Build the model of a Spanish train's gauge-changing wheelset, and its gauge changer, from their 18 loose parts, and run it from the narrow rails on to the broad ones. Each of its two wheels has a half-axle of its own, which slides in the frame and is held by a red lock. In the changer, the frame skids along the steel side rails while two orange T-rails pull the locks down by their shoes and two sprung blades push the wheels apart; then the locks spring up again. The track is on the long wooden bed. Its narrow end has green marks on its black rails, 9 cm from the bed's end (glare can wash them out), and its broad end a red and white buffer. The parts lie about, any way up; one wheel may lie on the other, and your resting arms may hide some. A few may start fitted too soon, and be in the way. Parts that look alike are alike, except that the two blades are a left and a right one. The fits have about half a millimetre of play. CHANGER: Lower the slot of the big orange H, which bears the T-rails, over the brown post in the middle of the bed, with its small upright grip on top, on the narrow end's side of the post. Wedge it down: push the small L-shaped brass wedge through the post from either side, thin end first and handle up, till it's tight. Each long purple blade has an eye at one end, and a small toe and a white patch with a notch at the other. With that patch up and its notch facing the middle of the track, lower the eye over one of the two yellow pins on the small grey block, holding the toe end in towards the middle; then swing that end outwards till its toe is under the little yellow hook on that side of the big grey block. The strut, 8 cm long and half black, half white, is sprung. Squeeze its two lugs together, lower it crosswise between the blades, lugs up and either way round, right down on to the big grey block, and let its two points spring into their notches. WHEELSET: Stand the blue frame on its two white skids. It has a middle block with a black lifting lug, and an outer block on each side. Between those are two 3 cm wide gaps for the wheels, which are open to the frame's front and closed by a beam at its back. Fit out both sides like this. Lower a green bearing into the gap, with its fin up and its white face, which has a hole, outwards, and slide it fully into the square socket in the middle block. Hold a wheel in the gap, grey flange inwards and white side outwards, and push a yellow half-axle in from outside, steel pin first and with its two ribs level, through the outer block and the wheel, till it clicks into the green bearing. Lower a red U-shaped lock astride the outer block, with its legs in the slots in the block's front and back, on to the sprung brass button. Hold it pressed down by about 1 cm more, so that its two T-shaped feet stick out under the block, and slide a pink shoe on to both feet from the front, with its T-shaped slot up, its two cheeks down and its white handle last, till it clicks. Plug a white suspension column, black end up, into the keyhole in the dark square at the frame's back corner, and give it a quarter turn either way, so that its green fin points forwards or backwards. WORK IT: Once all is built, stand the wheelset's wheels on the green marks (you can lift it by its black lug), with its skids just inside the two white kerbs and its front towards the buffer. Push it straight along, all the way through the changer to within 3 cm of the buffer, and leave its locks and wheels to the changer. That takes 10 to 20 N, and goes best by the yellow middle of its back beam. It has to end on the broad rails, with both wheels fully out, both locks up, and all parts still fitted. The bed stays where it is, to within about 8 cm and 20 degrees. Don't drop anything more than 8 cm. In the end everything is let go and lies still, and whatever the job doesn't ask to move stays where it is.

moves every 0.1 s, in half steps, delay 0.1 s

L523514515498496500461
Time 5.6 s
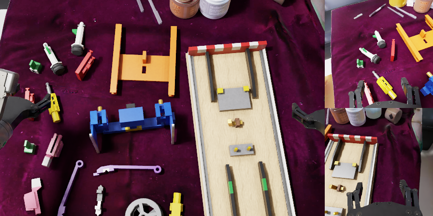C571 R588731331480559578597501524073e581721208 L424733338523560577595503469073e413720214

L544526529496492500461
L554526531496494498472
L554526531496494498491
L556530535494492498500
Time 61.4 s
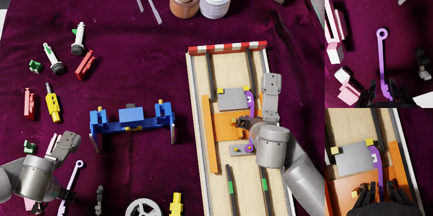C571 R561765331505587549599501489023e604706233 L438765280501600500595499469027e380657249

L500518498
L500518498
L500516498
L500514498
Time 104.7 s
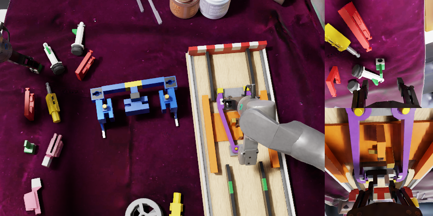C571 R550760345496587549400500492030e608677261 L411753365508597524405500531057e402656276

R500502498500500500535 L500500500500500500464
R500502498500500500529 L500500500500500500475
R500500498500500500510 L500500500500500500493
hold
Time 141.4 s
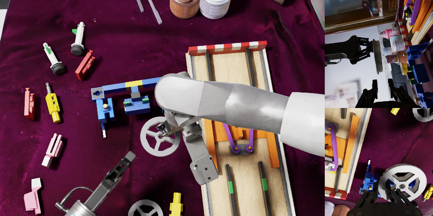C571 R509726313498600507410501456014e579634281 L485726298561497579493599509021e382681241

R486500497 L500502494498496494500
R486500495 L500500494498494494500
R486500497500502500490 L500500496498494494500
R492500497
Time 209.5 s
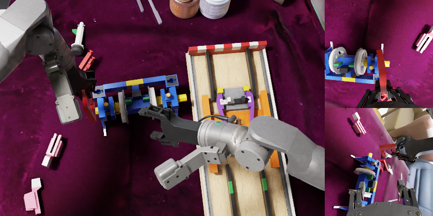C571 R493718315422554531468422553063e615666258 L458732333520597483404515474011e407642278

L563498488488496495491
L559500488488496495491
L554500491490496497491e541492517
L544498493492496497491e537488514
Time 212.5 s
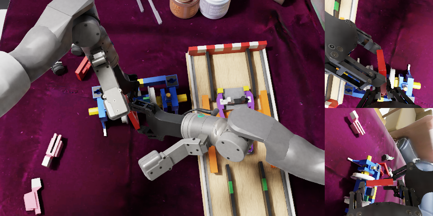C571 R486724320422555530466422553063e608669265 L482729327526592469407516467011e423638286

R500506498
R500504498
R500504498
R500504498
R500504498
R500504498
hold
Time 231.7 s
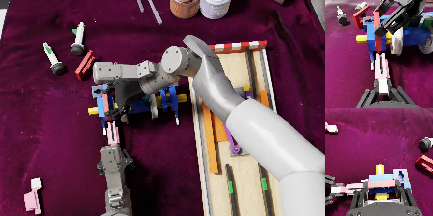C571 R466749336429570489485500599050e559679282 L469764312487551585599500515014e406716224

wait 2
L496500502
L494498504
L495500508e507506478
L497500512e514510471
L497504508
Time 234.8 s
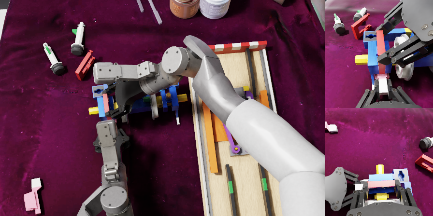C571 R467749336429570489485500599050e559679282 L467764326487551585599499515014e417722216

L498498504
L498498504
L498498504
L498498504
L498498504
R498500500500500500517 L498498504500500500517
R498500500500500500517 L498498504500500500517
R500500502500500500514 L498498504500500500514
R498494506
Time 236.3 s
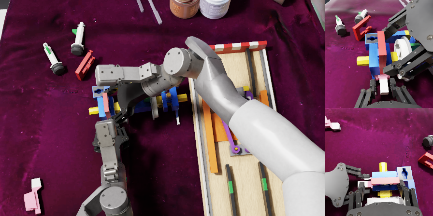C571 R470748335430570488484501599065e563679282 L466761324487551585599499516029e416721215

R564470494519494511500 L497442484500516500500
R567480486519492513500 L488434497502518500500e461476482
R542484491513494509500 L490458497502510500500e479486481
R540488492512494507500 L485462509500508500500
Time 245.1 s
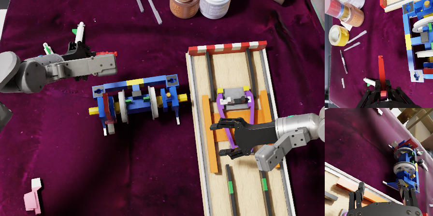C571 R534743311411546498466439572065e618679246 L461726357539577550507552415011e390680258

L543476483508528528491
L547482481508528528491
L547486481506528526491e524488533
L547492479504528526491
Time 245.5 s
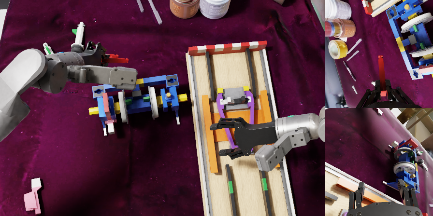C571 R534743311411546498466439572065e618679246 L469723354532582547480554418011e393676264

L547494479506528528491
L549496479506528528491
L549496479506528528491
L547498481506528526491e530460538
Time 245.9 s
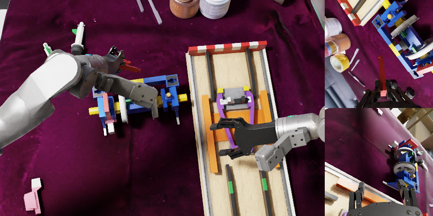C571 R534743311411546498466439572065e618679246 L478722350524587544454550427011e399673271

L547500479506528526491e532452538
L541500481506528530491
L543502479506528530491
L545506481506528528491
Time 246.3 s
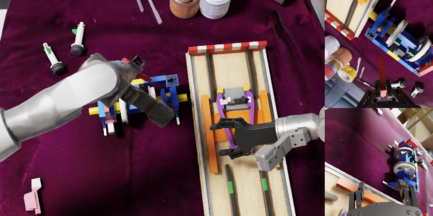C571 R534743311411546498466439572065e618679246 L487723345515589543431541440011e406665279

L543510481506528528491e550450533
L541512481504526528491e552442533
L535510488506526530491
L537516486506528528491
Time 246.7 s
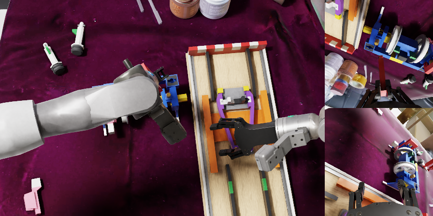C571 R534743311411546498466439572065e618679246 L496726341506590544414527457011e416658285

L537522484506528528491
L533524484506524526491e565454518
L529520486503520522491e561446514
L516510497505516520491
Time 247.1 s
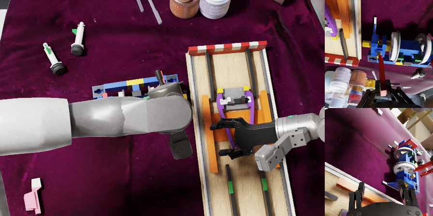C571 R534743311411546498466439572065e618679246 L503730337498589546404511475011e428653289

L510514499503510512491
L504518500502506508491e526474502
L502518500500504506491e526466500
L500510502502504506491
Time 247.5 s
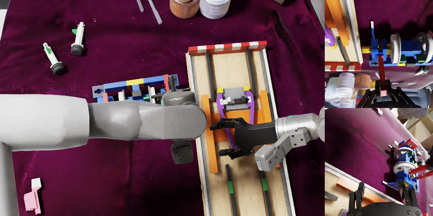C571 R534743311411546498466439572065e618679246 L505734336494588548402503482011e435648290

L500510502
Re500510494 L502512500502504502491
Re500510494 L502514500500504504491e524474499
R500504498 L502510498e522472499
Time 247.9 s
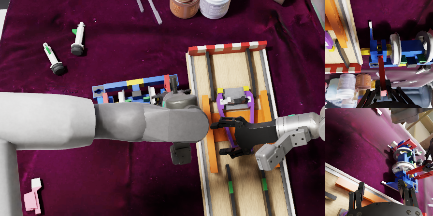C571 R534742312411546498467439572065e618679246 L505736336493587549401501484011e438645290

R500506496 L498496506
R500504498 L498498504
hold
hold
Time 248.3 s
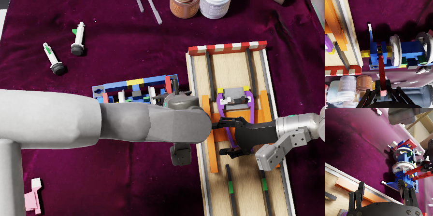C571 R534743312411546498467439572065e618680245 L506737337492587549401500485011e440642290

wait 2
L500502500
L500502498502500498491
L500508498
L500514498e512490499
L500514498e516488499
L500510502
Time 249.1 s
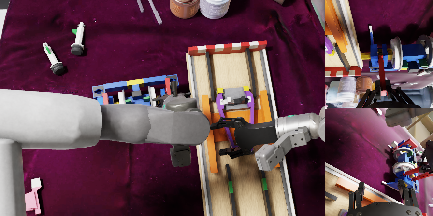C571 R534743312411546498467439572065e618680246 L506739336493587549401501485011e441642290

L500512500
L500512498
L500514500
L500516500
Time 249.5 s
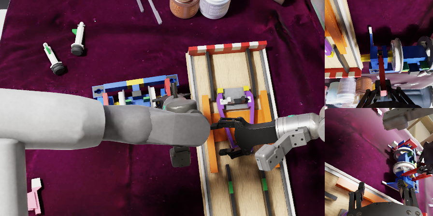C571 R534743312411546498467439572065e618680246 L505741337493586550401501485011e442642290

L500514498
L500514498
L500514500
L500514500e510500501
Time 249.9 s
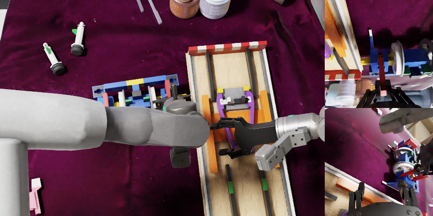C571 R534743312411546498467439572065e618680246 L506743337493586550401501485011e443643290

L500514500
L500514500
L500512500
L500514498
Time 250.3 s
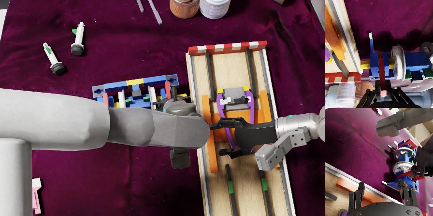C571 R534743312411546498467439572065e618680246 L506746337493586550401501485011e444644291

L500514498
L500514498
L500508500
hold
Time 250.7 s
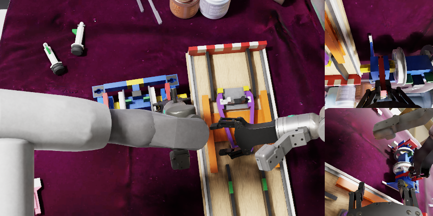C571 R534743312411546498467439572065e618680246 L506748337493586550401501485011e445645291

hold
hold
hold
R500500500500500500463 L500502498500500500518
R500500500500500500463 L500502498500500500518
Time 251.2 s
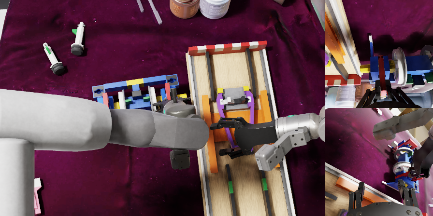C571 R534743312411546498467439572059e618680246 L506748337493586550401501485012e445646291

R500500500500500500475 L500502498500500500514
R500500500500500500493
hold
hold
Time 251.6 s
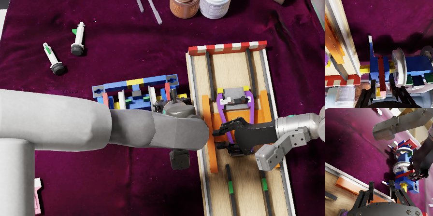C571 R534743312411546498467439572029e618680246 L505748337493586550401501485027e445645291

hold
R486480497511492509500 L501474482498500500500
R474460496521486519500 L500450466496500502500
R472458498521486519500 L481458459494498502500
R476466498517488515500 L459482454490496503500
R478468499517490515500 L447494449488496503500
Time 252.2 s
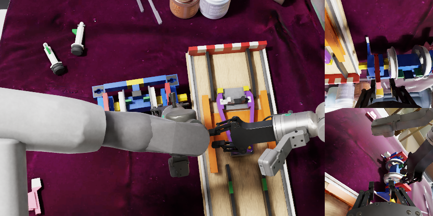C571 R529737311407537495467428561029e617682246 L503743330491588547401498484027e442641290

R486480501511494509500 L466494470494498502500
R486480499509494509500 L464502470492498502500e488474493
R482472497515490513500 L451508461490496505500e481472489
R478466497517488515500 L439508460490496507500
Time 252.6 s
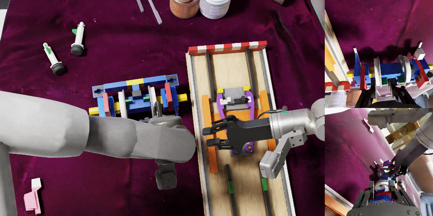C571 R526732310405531492470420552029e615683247 L494743322488591540402495482027e436637289

R486478499509494509500 L460506472492496502500
R486478501509494509500 L460506470492496502500
R484472497515490513500 L449510461490496505500
R478466497517494511500 L441512454488496505500
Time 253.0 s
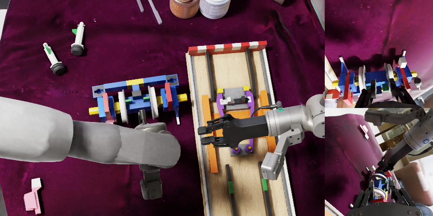C571 R522727310404525489473413542029e613685249 L485745315485593535402491480027e431635287

R488478497509492509500e507412556 L464506472492498502500
R496488498504492508500e502398566 L485502489
R502488500508490505500e494406563 L473506480494498502500
R500478500514488507500e489438545 L449510461490496505500e471492488
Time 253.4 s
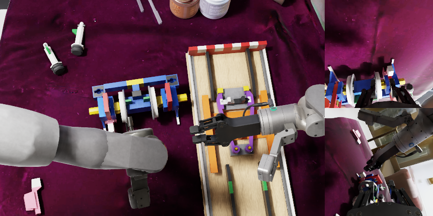C571 R518723309402518487479409535029e613677255 L478746310482594530403489479027e426635286

R486468499517488511500 L439512454486496505500
R488478499510492507500 L462506470492498502500
R486478499509492509500 L462508472492496502500
R484474497513490511500 L452510463490496503500
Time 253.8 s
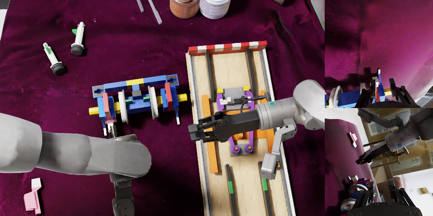C571 R517718309403513481482405525029e611671261 L469748302479595523404484477027e420634283

R480468499515490513500 L441512456488496505500
R486476501509494509500 L462508470492498502500
R494490500 L462508470492498502500e463516484
Re497478510 L452510463490496505500e451520479
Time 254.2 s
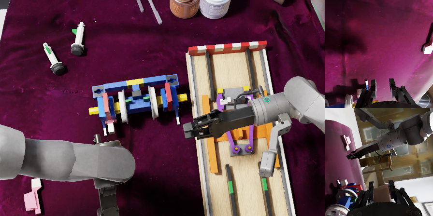C571 R513714309403509477487402517029e609671263 L459750296476596516405480477027e414634280

Re497472512 L445514451486494505500
L464508468492498502500
L462508470492498502500
L451510461490496503500e452518471
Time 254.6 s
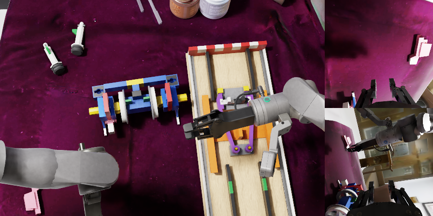C571 R514714309403509476487402517029e608668265 L450753288473596509406476476027e406637277

R498496500e495476510 L441512454488494505500e441526462
Re493472514 L464510466490496503500
L464510468492496502500
L456510465490496503500
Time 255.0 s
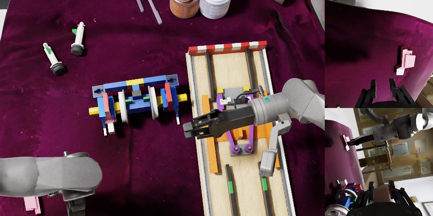C571 R514714309403509477487402517029e607665266 L441755281471596502407472475027e398641271

L454510463490496503500e453528459
Re495480510 L462508472492498502500e455534459
Re493476512 L483508477494498500500
L487508487496498500500
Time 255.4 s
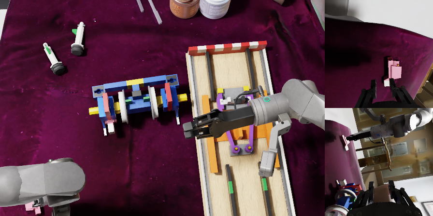C571 R513714309403508477488402517029e607664267 L433756275469595496408469475027e391644265

L485510487
L483510487496498500500e478526475
Re495484508 L485508489e478530475
Re493480510 L492508493
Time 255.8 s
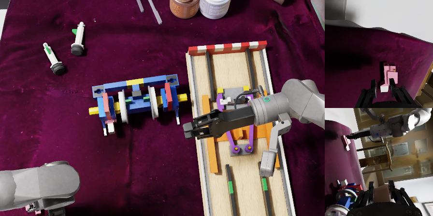C571 R513714309403508477488402517029e606662268 L429758273468595494409468475027e388647262

L492508493498498500500
L490506493
L488506493498500502500e487520483
L492506495e487522483
